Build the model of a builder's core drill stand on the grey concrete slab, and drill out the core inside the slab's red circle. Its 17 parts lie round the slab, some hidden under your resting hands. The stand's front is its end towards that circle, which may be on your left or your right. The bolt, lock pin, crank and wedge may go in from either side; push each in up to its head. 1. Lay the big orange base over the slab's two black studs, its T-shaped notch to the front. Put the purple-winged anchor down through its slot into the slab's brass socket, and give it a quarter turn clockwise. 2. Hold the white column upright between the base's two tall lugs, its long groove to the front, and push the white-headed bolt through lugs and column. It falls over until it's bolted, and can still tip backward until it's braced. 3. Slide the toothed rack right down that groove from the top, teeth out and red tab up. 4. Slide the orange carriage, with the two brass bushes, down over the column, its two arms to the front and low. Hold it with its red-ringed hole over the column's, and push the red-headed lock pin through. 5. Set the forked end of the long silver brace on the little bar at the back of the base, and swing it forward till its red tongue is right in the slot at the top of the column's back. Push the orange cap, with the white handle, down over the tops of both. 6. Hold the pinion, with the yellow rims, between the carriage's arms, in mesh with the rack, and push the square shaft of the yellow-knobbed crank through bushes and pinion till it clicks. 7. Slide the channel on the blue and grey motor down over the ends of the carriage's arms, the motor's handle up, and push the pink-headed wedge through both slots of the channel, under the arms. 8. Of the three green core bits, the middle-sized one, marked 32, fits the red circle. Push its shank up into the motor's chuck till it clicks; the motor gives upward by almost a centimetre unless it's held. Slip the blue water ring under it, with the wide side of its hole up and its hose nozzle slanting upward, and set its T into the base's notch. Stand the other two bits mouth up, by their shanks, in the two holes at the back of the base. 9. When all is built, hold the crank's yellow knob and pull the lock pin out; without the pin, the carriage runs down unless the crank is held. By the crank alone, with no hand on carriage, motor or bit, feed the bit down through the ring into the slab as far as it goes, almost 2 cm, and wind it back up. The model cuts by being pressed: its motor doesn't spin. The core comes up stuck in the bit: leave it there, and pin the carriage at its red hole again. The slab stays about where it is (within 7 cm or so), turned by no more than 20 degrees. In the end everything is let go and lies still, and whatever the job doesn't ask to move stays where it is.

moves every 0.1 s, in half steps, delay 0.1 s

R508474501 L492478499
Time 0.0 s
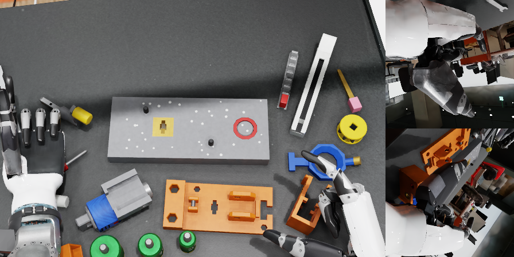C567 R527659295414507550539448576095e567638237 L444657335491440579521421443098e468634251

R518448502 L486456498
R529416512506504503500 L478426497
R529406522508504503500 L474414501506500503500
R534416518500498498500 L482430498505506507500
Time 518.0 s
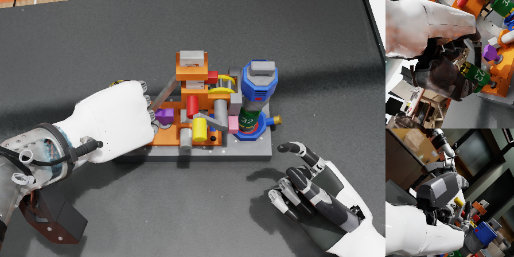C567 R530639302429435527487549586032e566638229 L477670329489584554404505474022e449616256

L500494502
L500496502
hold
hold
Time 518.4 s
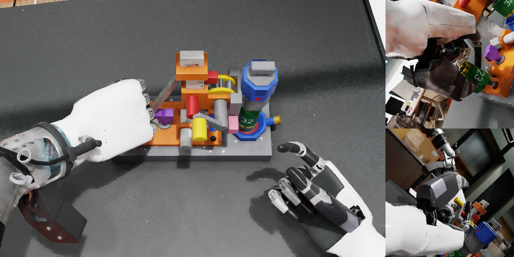C567 R530639302429435527487549586032e566638229 L477669330490584554404505473022e449616256

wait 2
L500504498
L500506498
L498506500
L498504502
L498504502
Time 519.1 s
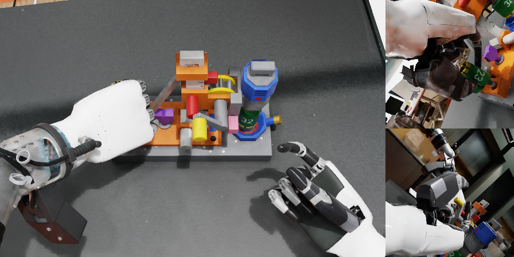C567 R530639302429435527487549586032e566638229 L477670330490584554404506473022e449616256

hold
L504502501
L504504501
L502504500
L500504500
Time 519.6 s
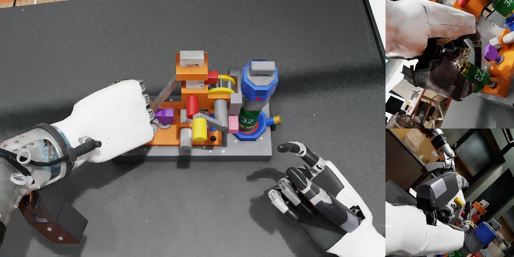C567 R530639302429435527487549586032e566638229 L477670330490584554404506473022e449616256

L496504501
L496504501
L498504500
hold
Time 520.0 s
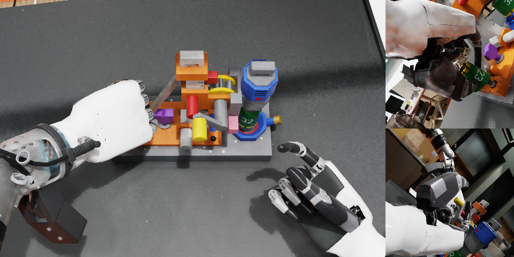C567 R530639302429435527487549586032e566638229 L477671330490584554404506473022e449616256

L504502501
L506502499
L504502501
L500502500
L496504499
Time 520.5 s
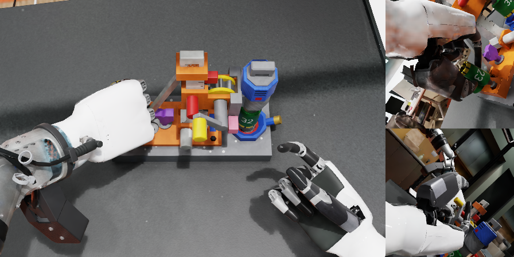C567 R530639302429435527487549586032e566638229 L477670330490584554404506473022e449616256

L496504501
L498504500
L502504498
L504504499
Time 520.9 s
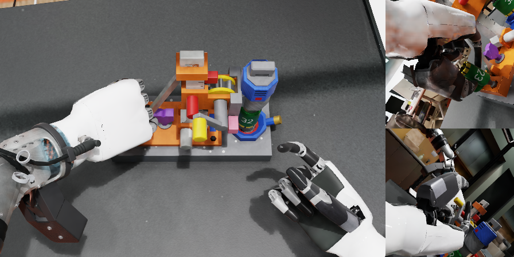C567 R530639302429435527487549586032e566638229 L477670330490584554404506473022e449616257

L504506497
L502506498
L500506498
L500508498
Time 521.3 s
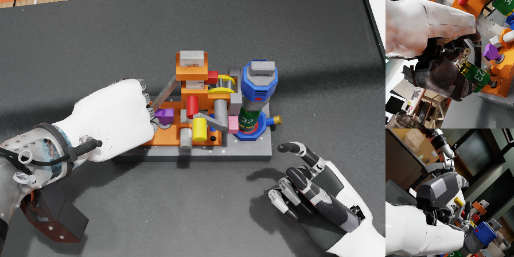C567 R530639302429435527487549586032e566638229 L477671330490584554404506473022e449616257

L500508498
L500508498
L500506498
L500506498
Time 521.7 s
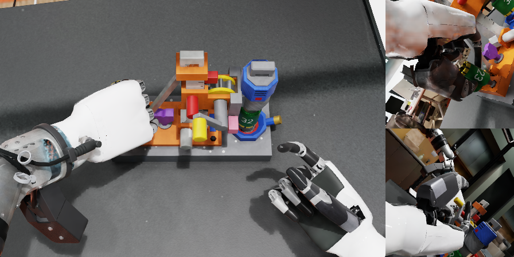C567 R530639302429435527487549586032e566638229 L477671330490584554404506473022e450617257

L500504498
hold
hold
hold
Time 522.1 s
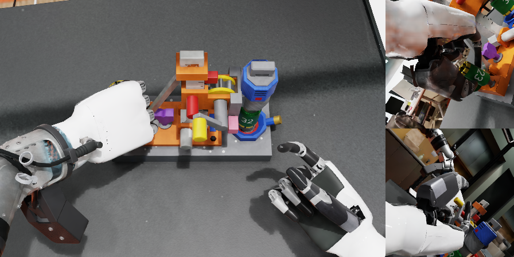C567 R530639302429435527487549586032e566638229 L477672330490583554404506473022e450617257

L500508498
L500514498
L500512500
L500512500
L500514500
L500512500
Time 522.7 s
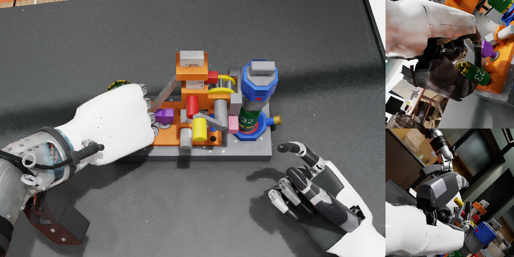C567 R530639302429435527487549586032e566638229 L477674330490584554404505473022e450617257

L500508498500500502490
L500504498
hold
hold
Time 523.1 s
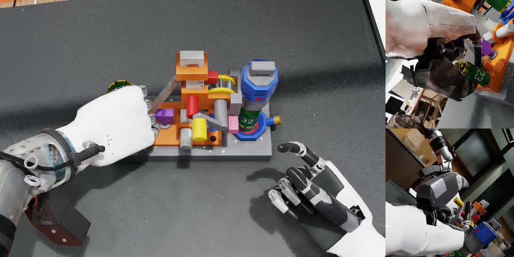C567 R530639302429435527487549586032e566638229 L477674330489583554404505473022e451618257

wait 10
L500502500500500500520
L502500502500500500520
L502500500500500500516
L498500498498500500506
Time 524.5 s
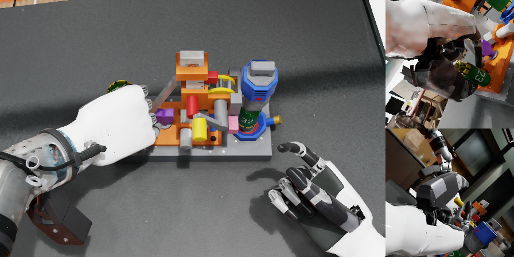C567 R530639302429435527487549586032e566638229 L478674330489583554404505473030e451618257

hold
hold
hold
hold
hold
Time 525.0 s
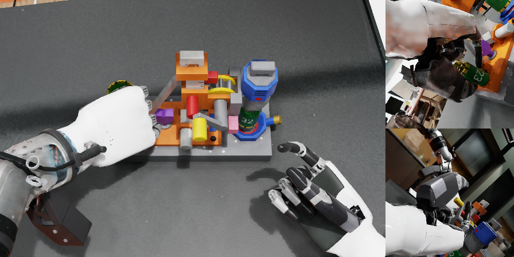C567 R530639302429435527487549586032e566638229 L477675330489584554404505473030e451618257

hold
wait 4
R502500500506494485500 L500492498
R504500501514490471500 L501484494
R500498500519486462500 L503472490
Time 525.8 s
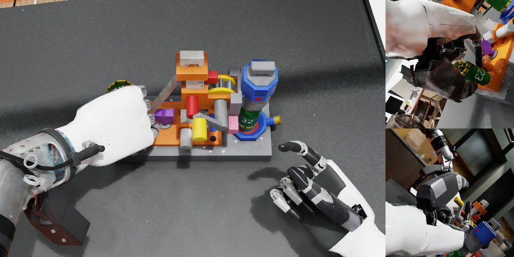C567 R530639302424439523488548587032e568637230 L477674330489584554404504473030e450617256

R498496502523488463500 L508466487
R496496501525488463500 L510462487
R494492503527490463500 L512462485
R494494503527492463500 L509472491503496492500
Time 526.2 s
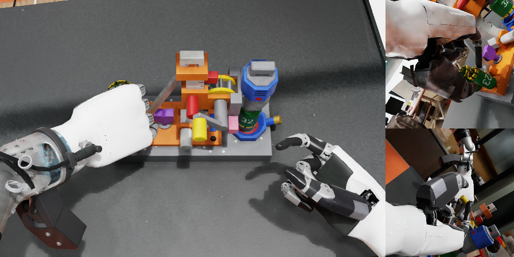C567 R528638302411455509490538592032e572635234 L477668327488584554404504473031e447616254

R491492505529492463500 L507482495506492485500
R489490505533492466500 L504488499508488481500
R487490504535492466500 L500486502511486479500
R487492504534494468500 L501482504511486477500
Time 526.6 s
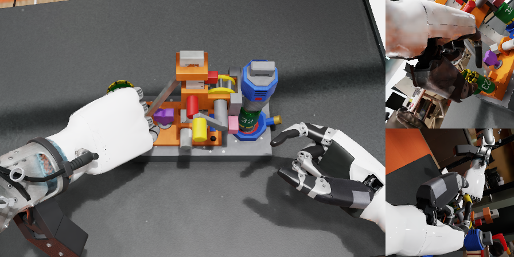C567 R524637301403477497492522597032e575633237 L477667325493583555406514468031e444618249

R489490505536496468500 L501482504513486477500
R489490505538496469500 L502484502513486477500
R487488504538496469500 L500484502515486476500
R487488504540496471500 L500482502515486474500
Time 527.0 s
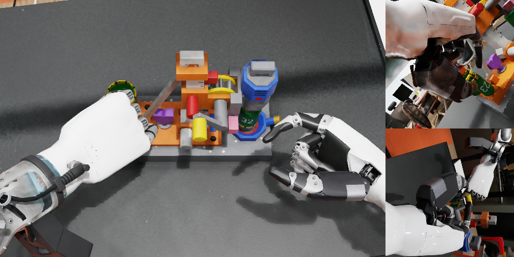C567 R522637301401494491490506599032e576632239 L478666324499581558411525463031e444620245

R487488504540498473500 L498482502515484474500
R489488505542498473500 L498482500516484472500
R489488505542498473500 L500482500516484470500
R489486507542498473500 L500482498516486468500
